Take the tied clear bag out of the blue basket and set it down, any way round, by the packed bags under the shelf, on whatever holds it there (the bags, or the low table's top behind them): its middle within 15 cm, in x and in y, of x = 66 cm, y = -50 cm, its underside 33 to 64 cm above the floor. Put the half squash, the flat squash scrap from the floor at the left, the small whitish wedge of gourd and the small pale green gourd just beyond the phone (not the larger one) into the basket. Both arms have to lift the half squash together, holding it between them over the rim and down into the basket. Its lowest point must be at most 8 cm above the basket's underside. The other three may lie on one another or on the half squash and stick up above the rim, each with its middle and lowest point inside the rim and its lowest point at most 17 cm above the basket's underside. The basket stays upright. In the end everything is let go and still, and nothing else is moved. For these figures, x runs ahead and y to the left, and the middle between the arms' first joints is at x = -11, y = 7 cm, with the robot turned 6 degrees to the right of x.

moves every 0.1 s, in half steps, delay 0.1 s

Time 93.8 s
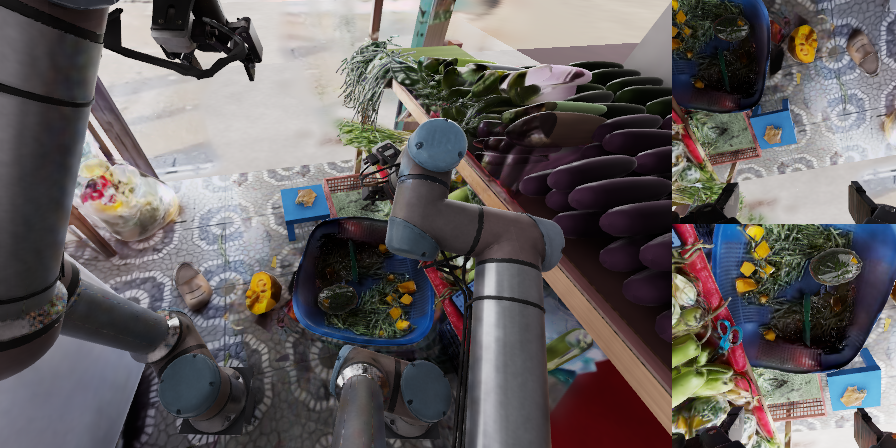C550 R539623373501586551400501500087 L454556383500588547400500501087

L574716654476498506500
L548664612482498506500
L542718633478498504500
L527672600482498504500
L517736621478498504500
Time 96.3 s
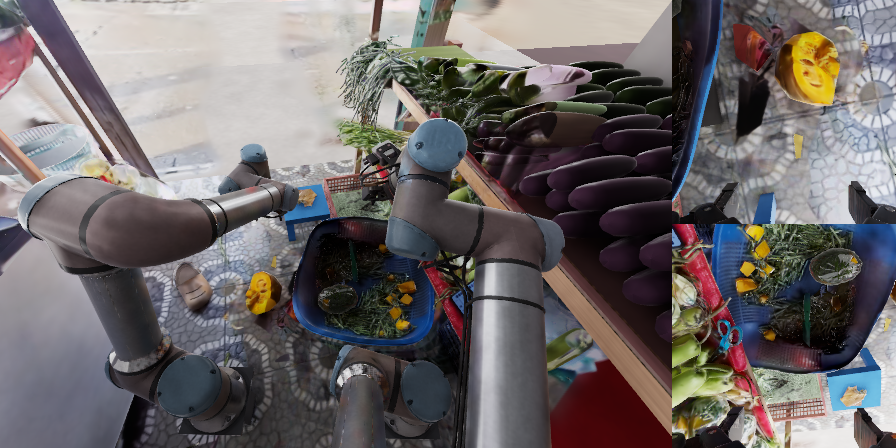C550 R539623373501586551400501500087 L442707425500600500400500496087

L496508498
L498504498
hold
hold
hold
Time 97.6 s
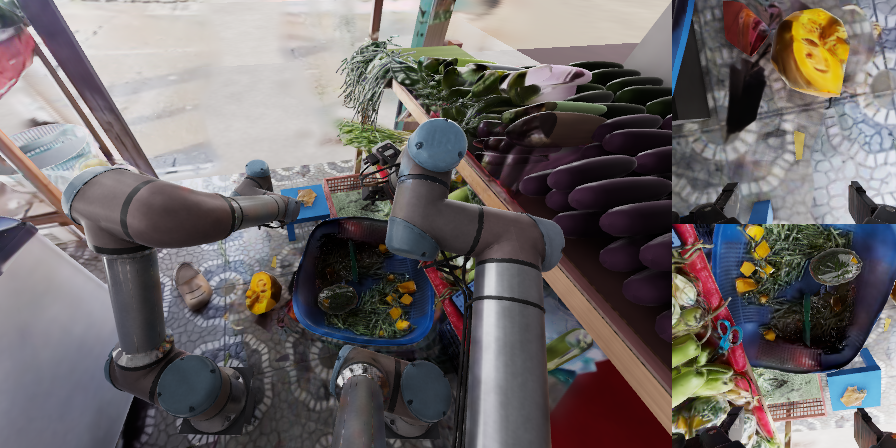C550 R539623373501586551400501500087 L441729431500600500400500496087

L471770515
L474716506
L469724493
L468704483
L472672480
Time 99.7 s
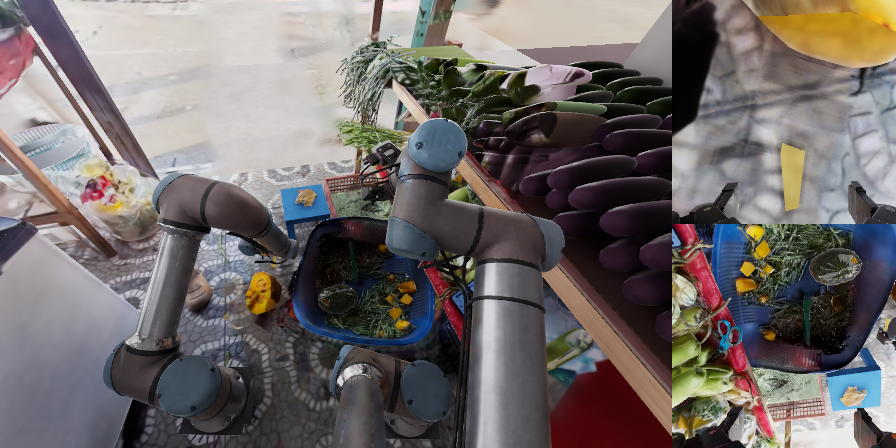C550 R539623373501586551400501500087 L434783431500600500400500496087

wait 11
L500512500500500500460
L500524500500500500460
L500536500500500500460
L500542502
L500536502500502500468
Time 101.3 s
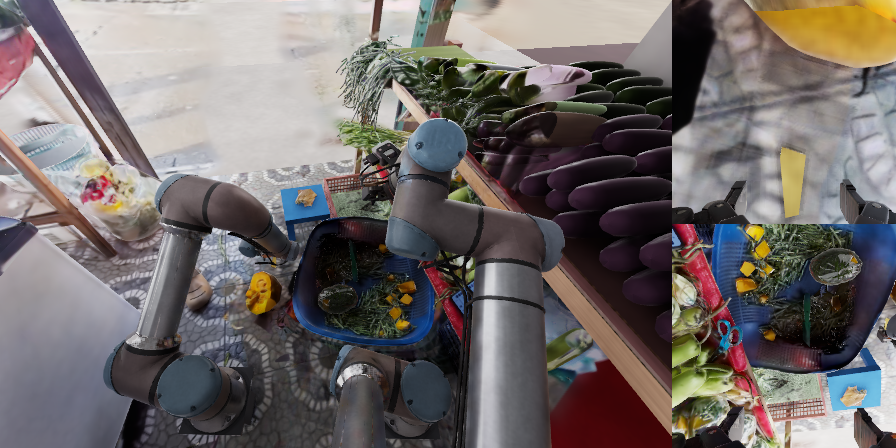C550 R539623373501586551400501500087 L434785431500600500400500496076

L500526502500502500483
L500516502
L500508502500500500460
L500504502500500500460
L500502502500500500460
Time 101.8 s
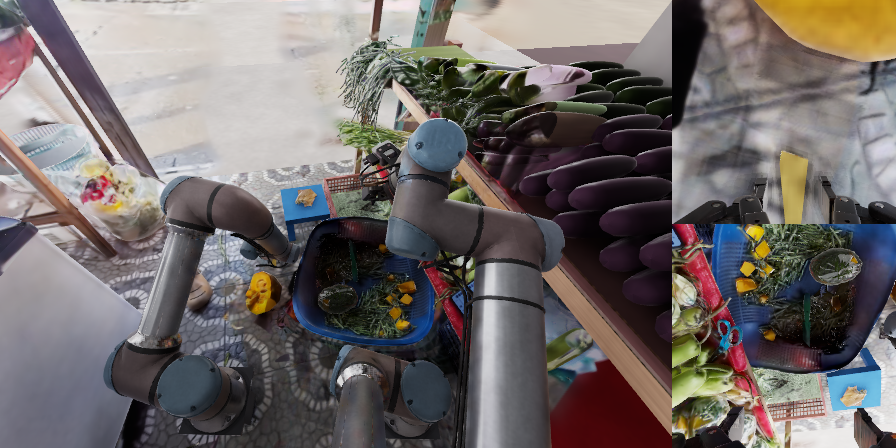C550 R539623373501586551400501500087 L434790431500600500400500497044

L500500502500500500460
L500498500500500500466
L500498500500500500480
L500498500500500500480
L500498500500500500480
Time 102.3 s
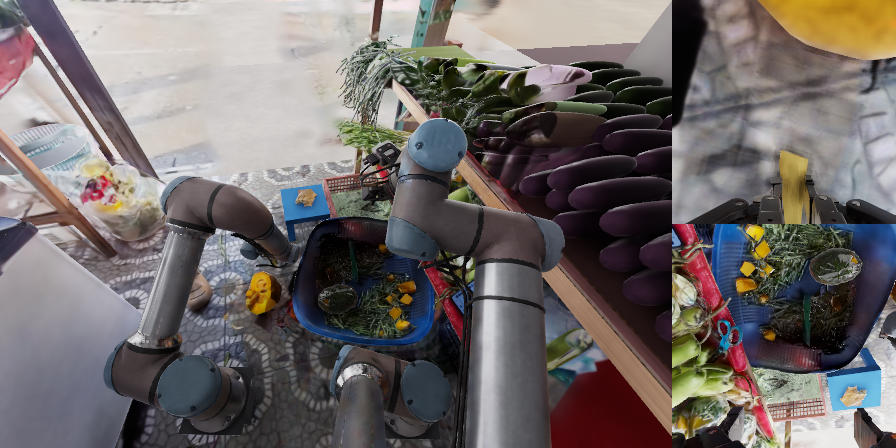C550 R539623373501586551400501500087 L434790431500600499400500497019

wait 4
L500474500
L500448500
L511408491502512500490
L520376482502522500490
L535354469502536500490
L549342459500548500490
L556338453500556500490
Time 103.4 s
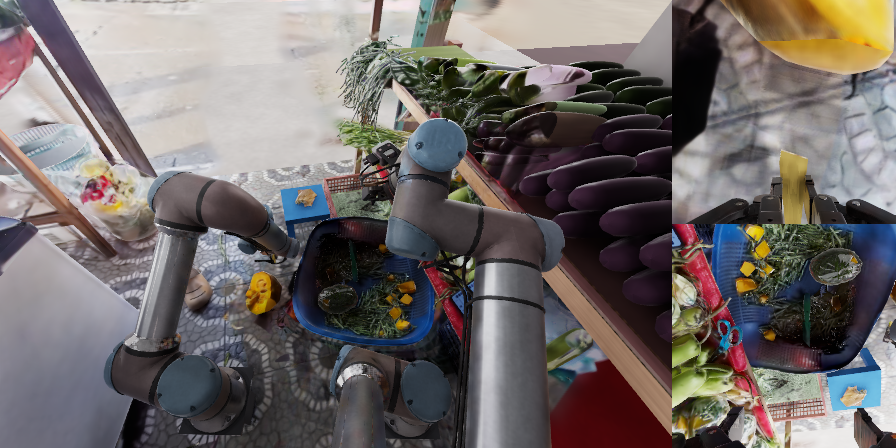C550 R539623373501586551400501500087 L436778430500600500400500502019

L560336448500562500490
L561336446500564500490
L561336446500566500490
L563338444500566500490
L563338444500566500490
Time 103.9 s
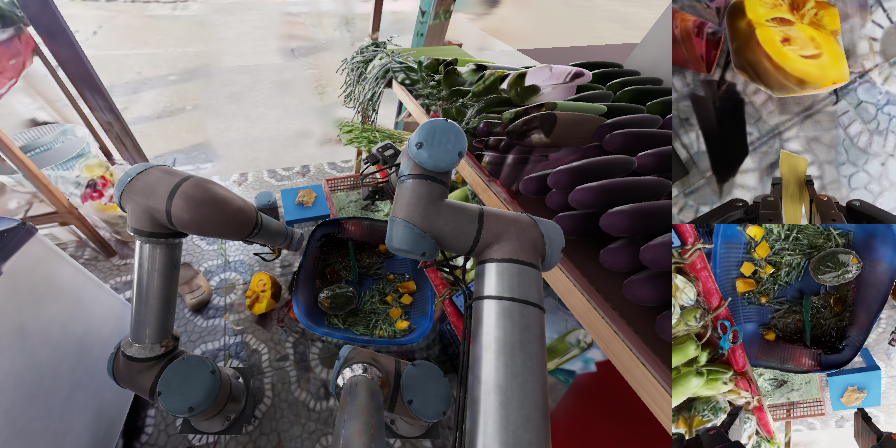C550 R539623373501586551400501500087 L445751422500600500406500535019

L569344445500566500490
L575350447500566500490
L588364448500566500490
L600376449500564500490
L612390452500564500490
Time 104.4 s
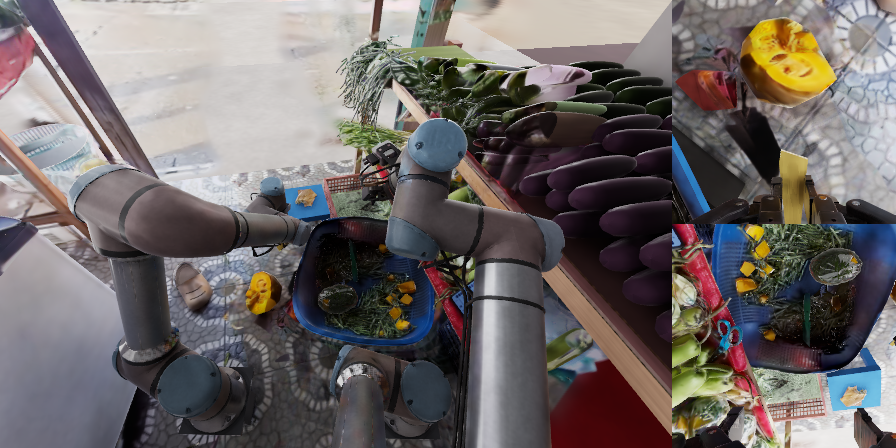C550 R539623373501586551400501500087 L456728414500600500424500564019

L622398453500564500490
L629404456500564500490
L631408456500564500490
L619420461500558500490
L605430466502552500490
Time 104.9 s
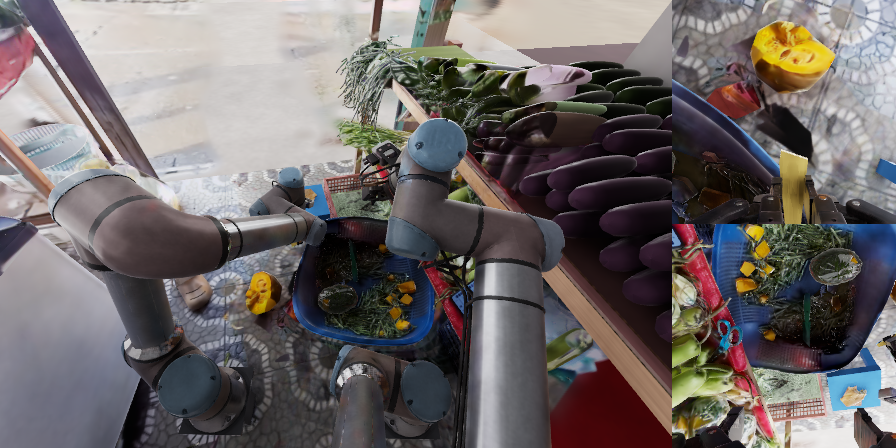C550 R539623373501586551400501500087 L471714408500600499446500584019

L574450475502536500490
L549468485502524500490
L527482491500514500490
L514490497500506500490
L508496499
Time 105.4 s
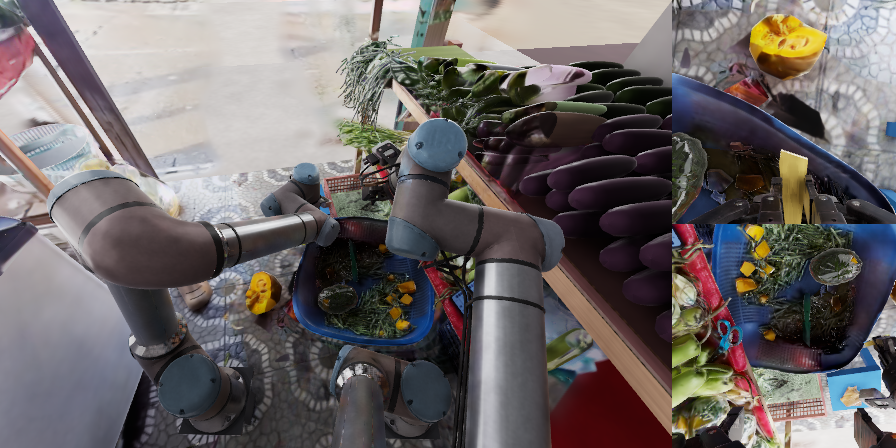C550 R539623373501586551400501500087 L484706403500600500465500594019

L504498500
hold
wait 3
L513516507
L546558520
L587620534
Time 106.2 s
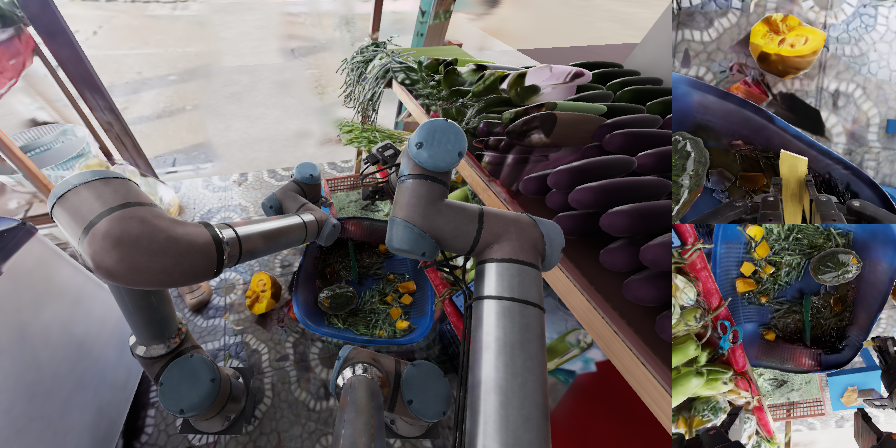C550 R539623373501586551400501500087 L485706403500600500466500594019

L626684541
L646730537
L619692525
L608692514
L581654505
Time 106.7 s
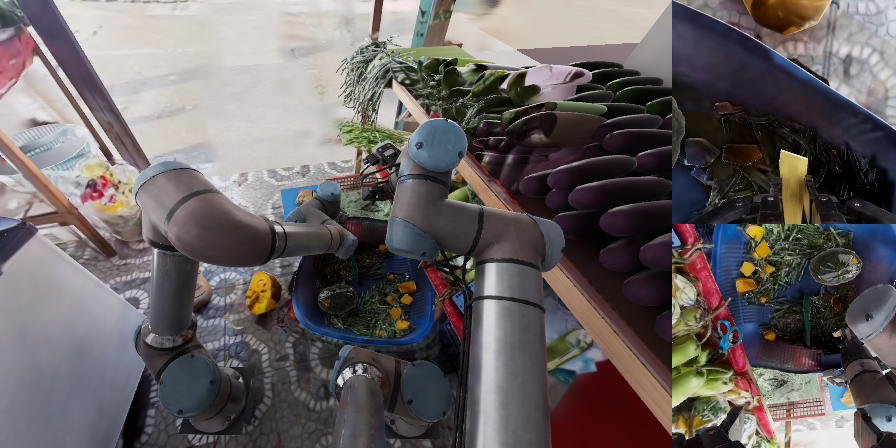C550 R539623373501586551400501500087 L502730409500600500466500594019

L554612501
L534574499
L518542498
L508522499
L502512500
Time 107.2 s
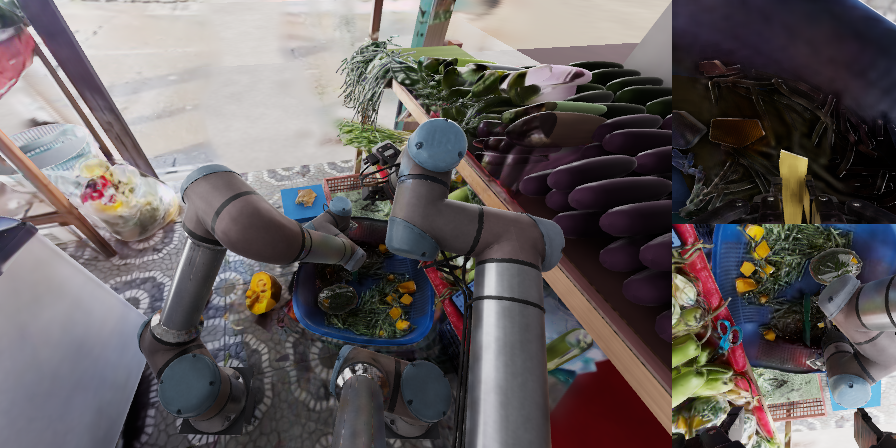C550 R539623373501586551400501500087 L510745409500600500466500594019

L500508500
L500506500
hold
hold
hold
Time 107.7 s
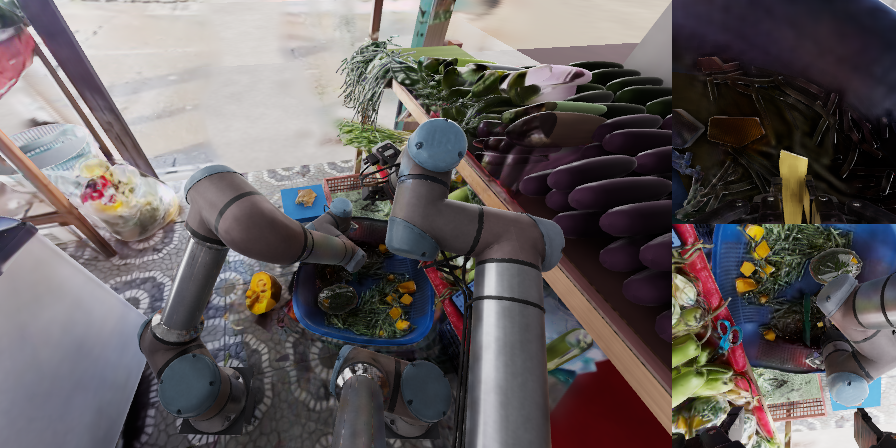C550 R539623373501586551400501500087 L510747409500600500466500594019

hold
hold
L498498500500500500533
L498498500500500500532
L498498500500500500533
L498498500500500500533
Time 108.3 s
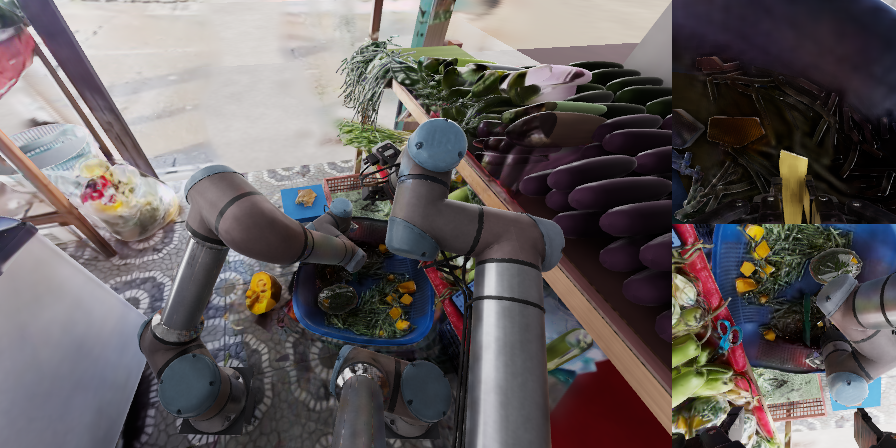C550 R539623373501586551400501500087 L510747409500600500466500594019

L500498500500500500528
L500498500500500500513
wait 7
L498476500
L496450498
L478410500500502498500
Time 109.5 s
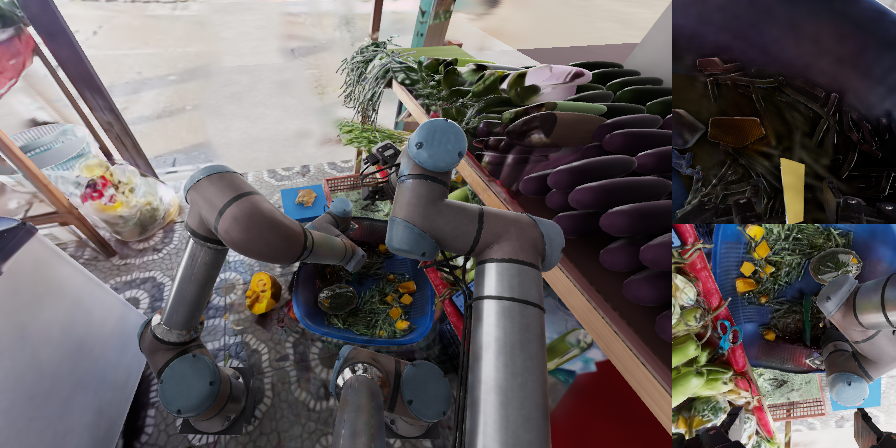C550 R539623373501586551400501500087 L510746409500600500466500594052

L462380501500506496500
L430368502499510494500
L402368501497516492500
L378376503497520490500
L360382503497522488500
